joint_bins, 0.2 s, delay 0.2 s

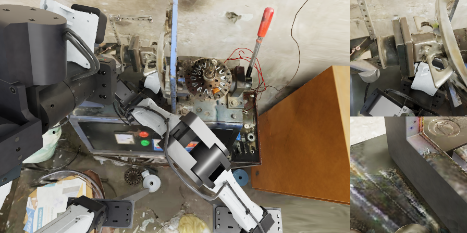R joints 49 143 101 -24 63 63, 452 54 12, 79 -46 -41, -50 -87 1, 33. L joints -21 76 102 -70 -8 -8, 311 138 367, 72 -13 -68, -17 -99 1, 0. Camera 117 -1 710, 28 1 -96, 5 -100 0

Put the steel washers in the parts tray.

128 129 131 124 128 131 75 128 128 128 128 128 128 0
